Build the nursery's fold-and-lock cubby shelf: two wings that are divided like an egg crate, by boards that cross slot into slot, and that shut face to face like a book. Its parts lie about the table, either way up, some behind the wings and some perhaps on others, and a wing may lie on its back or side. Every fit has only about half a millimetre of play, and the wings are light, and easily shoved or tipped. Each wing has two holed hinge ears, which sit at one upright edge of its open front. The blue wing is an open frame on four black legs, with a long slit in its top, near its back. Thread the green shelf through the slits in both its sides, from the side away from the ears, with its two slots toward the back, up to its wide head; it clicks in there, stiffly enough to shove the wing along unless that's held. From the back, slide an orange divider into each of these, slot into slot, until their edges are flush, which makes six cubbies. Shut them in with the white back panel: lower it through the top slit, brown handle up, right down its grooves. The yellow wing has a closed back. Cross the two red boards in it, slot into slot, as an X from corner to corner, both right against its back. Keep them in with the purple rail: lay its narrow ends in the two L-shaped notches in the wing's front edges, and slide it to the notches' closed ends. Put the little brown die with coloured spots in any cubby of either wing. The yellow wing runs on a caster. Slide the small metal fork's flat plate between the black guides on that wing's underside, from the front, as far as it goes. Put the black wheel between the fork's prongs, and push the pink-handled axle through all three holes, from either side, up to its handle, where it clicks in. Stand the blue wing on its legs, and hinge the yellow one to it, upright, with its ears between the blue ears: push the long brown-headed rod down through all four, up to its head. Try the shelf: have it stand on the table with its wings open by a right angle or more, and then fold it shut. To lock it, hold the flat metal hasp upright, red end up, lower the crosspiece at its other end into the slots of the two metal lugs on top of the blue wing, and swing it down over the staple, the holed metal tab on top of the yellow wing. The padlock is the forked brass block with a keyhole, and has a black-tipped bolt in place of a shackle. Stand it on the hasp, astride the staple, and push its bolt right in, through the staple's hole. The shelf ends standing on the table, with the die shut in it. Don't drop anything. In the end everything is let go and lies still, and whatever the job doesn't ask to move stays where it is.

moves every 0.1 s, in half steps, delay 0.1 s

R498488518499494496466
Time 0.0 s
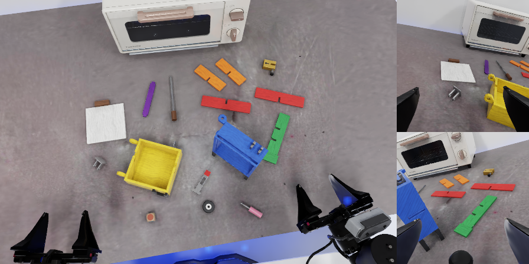C569 R563660285465523591592527528088 L433654266503516599597477500088

R495478536495486489466
R498462570499468478480
R500446599502454470500
R505462614503444464500
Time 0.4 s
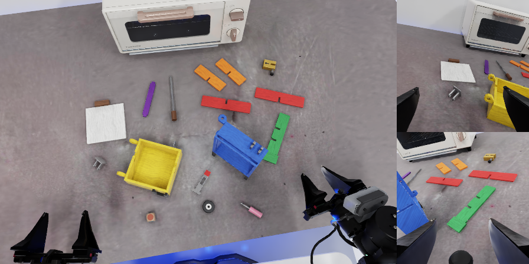C569 R564663293459538583591524534055 L433654266503516599597477500088

R508482614502440460500
R515504609496440459500
R520514604492440458500
R521524598490440458500
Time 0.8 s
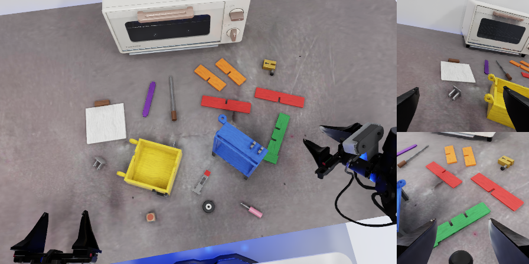C569 R567664314443554562577508563054 L433654266503516599597477500088

R519532596487440460500
R518542591485442460500
R518548587484444457500
R509552570485450464500
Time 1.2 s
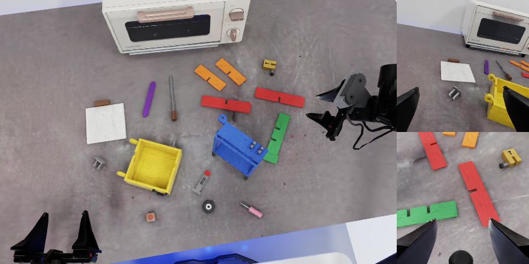C569 R572671334443574535551499586054 L433654266503516599597477500088

R503556553486456470500
R498548530489470480500
R494536515494480487500
R495514507497490494500
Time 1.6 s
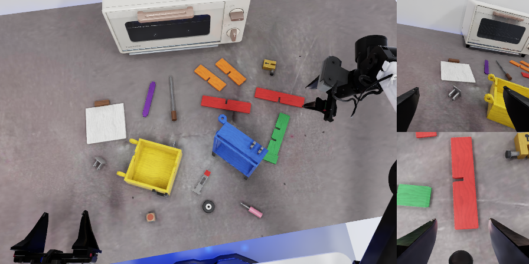C569 R573682343451586515529500596054 L433654266503516599597477500088

R497502508
R497496506
R497498506
R497498506
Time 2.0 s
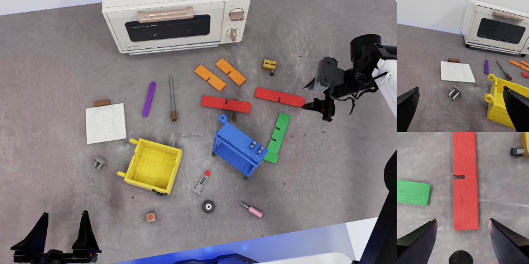C569 R573683343453587513526500597054 L433654266503516599597477500088

R497498506
R497498504
hold
hold
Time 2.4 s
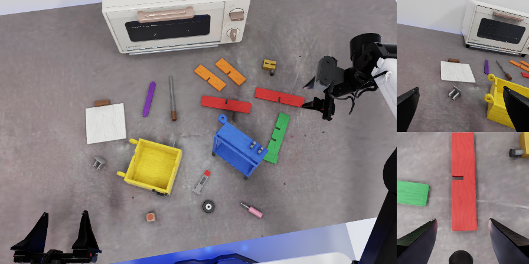C569 R573683344453587513526500597054 L433654266503516599597477500088

hold
hold
R492508503502498502500
R485518506
R485516504502498502500
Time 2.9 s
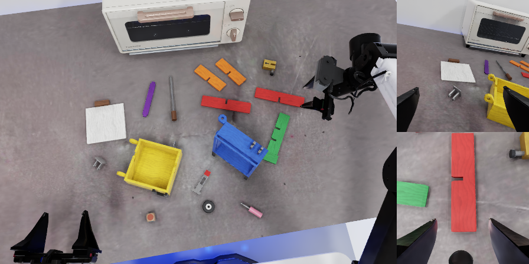C569 R572684344452587513525499597054 L433654266503516599597477500088

R490516503
R494516501
R496518501
R498512502
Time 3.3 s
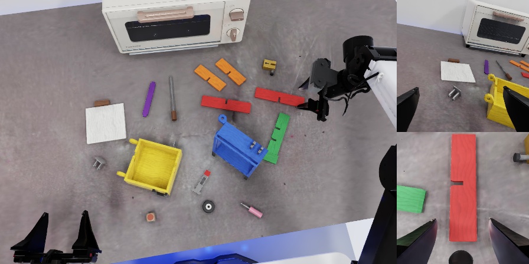C569 R570687345452587513524499597054 L433654266503516599597477500088

R496512501
R494514499
R494516499
R498512500
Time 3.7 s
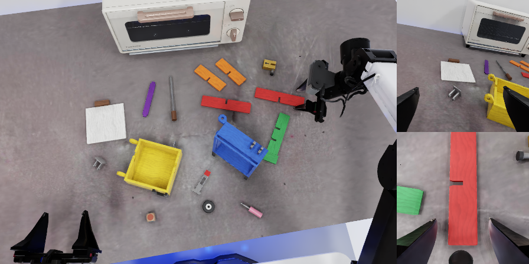C569 R569689345452586513524499597054 L433654266503516599597477500088

R500506500
R500504500500502502465
R500504500500502502465
R500502498500502502480
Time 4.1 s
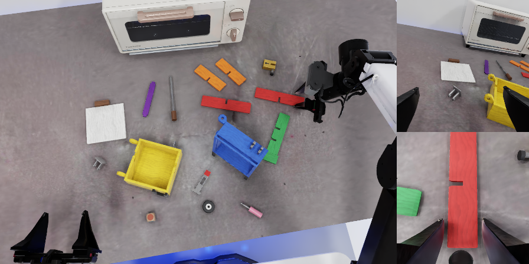C569 R569690345451586513524498597035 L433654266503516599597477500088

R500502498500500500489
R500502498498500500489
R502502498498500498489
hold
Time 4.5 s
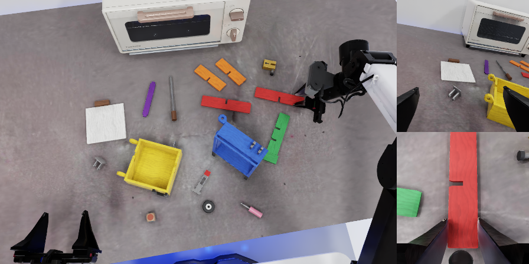C569 R569690345450586513524499597031 L433654266503516599597477500088

hold
hold
hold
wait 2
R500482500 L503488510501504508460
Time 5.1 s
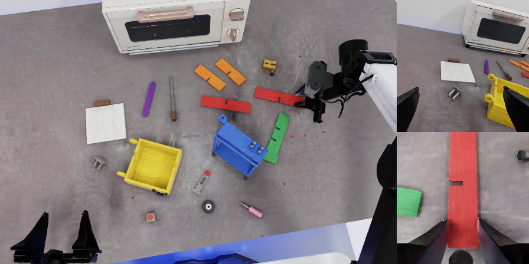C569 R569690345451586513524499597031 L433654266503516599597477500088

R500464500 L505476521502510516460
R490430497499498504490 L512464528505520535460
R481400493499496508490 L518460529510528548473
R460376482497494510490 L525466524510532556486
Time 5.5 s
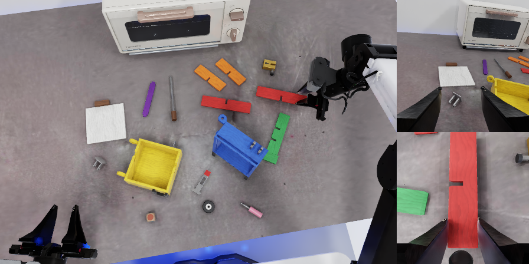C569 R569683344452587511524501597031 L434651269509516598599491493036

R442374468492494511490 L528474520510534560500
R421382455490494515490 L528482516508534560500
R414390448488494514490 L528486514508536560500
R409402445488494514490 L529490512508536560500
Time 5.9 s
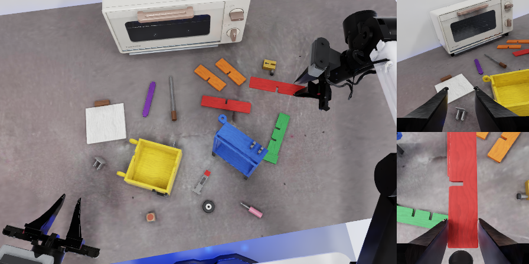C569 R559662339448585504520507598031 L439646273524517596592527472028

R403408440486494514490 L529494510508534560500
R397416439486494516490 L529500508506534561500
R396422437486494516490 L529504506504534561500
R392432435486494516490 L529506506504536559500
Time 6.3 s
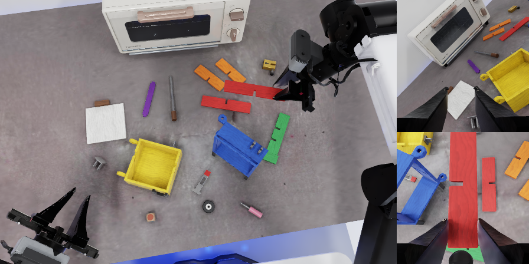C569 R541648328443582494514517597031 L444643275536523590568560458028

R390440434484494516490 L531508508504536559500
R386454434484494516490 L533512511504536559500
R384468434483494518490 L531512512504534559500
R382484433484494516490 L528516516504532557500
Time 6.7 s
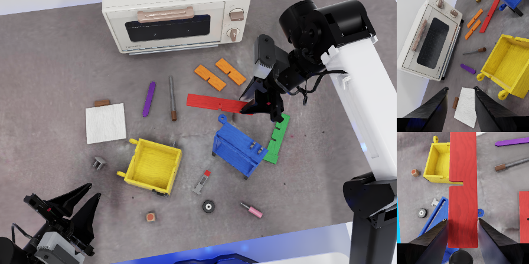C569 R520640316439577481508529595031 L450643276545535582531581450028

R381492437485496518490 L530520520504532557500
R385506440487496518490 L529524524503528551500
R387514444487496518490 L527526526504524545500
R390528448490494517490 L521526525502516533500
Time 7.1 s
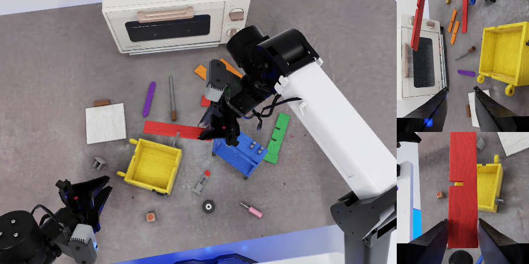C569 R498643302436571470502540592031 L456645280546547575492587451028

R394538449490494517490 L515524524501510522500
R412544462492498515490 L508516517500506512500
R429546472494498513490 L503508508
R450534485498500512490 L501504504
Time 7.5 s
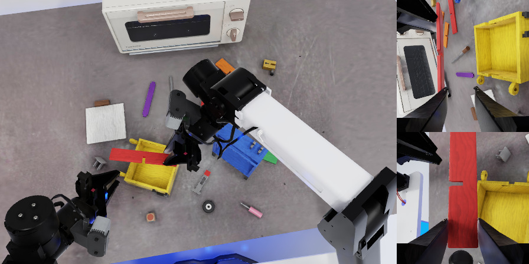C569 R481653292434565463497547588031 L458648284545552573478586453028

R463524491499500510490 L501504504
R478504497501500508490 L499506504
R488494500501498508490 L500506502
R494488501501498508490 L500504502
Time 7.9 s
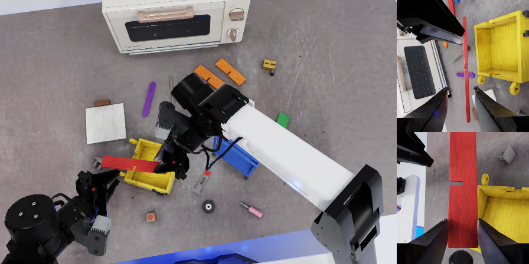C569 R476659290432564463497548588031 L459648284545552573477585453028

R494488501501498508490
R494488501501498508490
R494488501501498506490
R496490501
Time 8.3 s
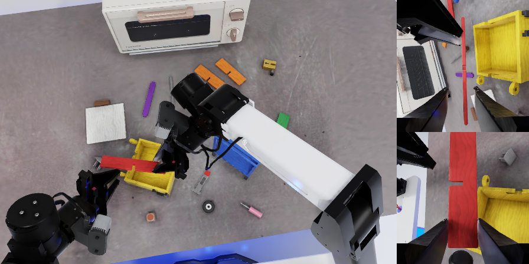C569 R476659290432563462496548588031 L458648284545552573477585453028

R498492502
hold
hold
hold
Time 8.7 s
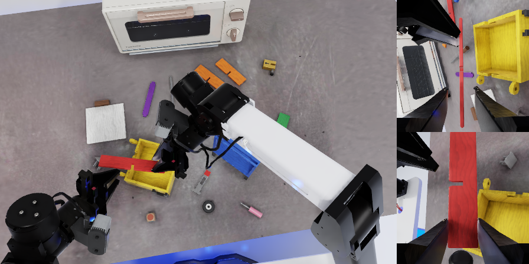C569 R475658290431562462494547588031 L458648284545552573477585453028

hold
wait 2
L507508509498498500500
L512512518
L508510517
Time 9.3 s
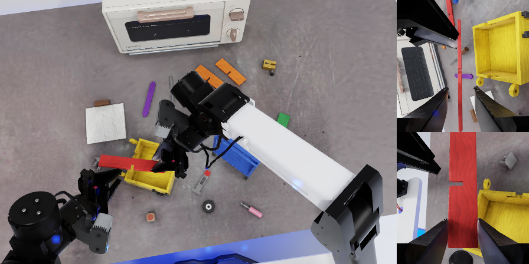C569 R475657290431562462494547588031 L459649285545553572477585452028

L506504515
L506504515
L506506515
L505504511
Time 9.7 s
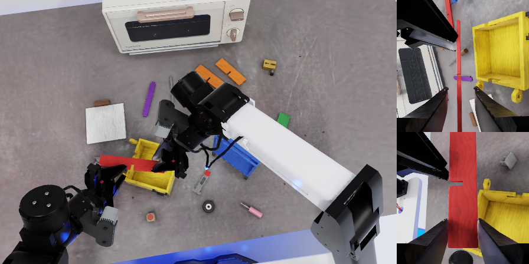C569 R475657290431562462494547588031 L461651287545553572477584452028

L505504511
L504504513
L504506513
L503502508
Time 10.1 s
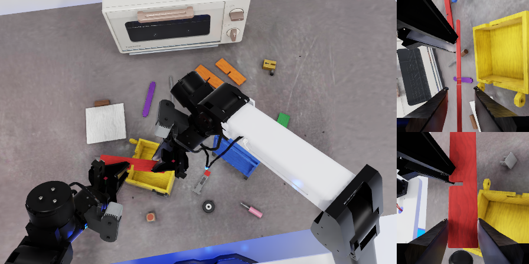C569 R475658290431562462494547588031 L462652289545553572477584452028

L501500504
L500498502502496498473
L500500502500496498473
L498500502500498500487
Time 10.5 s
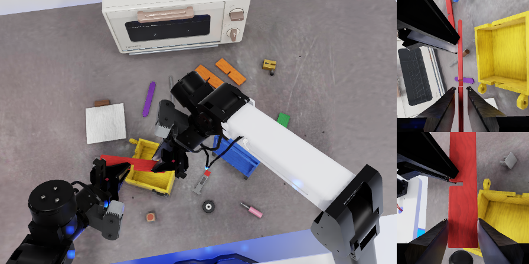C569 R475658290431562462494547588031 L462652290545553572478585452009

hold
hold
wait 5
R500502500500500500518
R500502500500500500518
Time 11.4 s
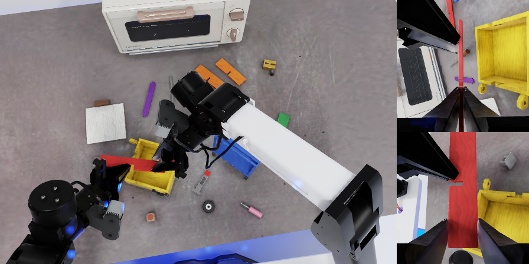C569 R475657291431562462494547588033 L462652290544553573478585452004

R500502500500500500512
R500500500
hold
hold
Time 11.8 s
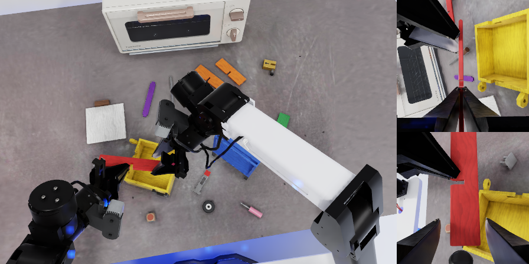C569 R475657291431562462494547588047 L462653290544553573478585452004

hold
R513488508
R528476516
R554454520506508501500 L496492487492496497497
R574442522510516501500 L487484474485490492497
R592430509518530500500 L491488479468480485497
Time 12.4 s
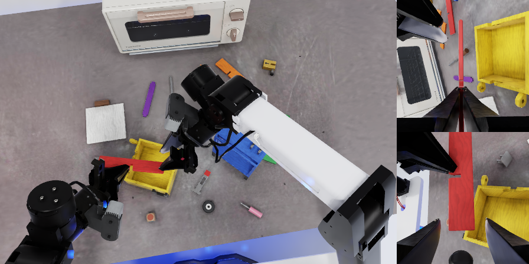C569 R482652293430562465497547588047 L462651289544554572479584450004

R604436494522540499500 L498502486452472479497
R607438483526548500500 L506516497445466476497
R606442478528550500500 L511524506441462476497
R608454475528554500500 L516530514441462476497
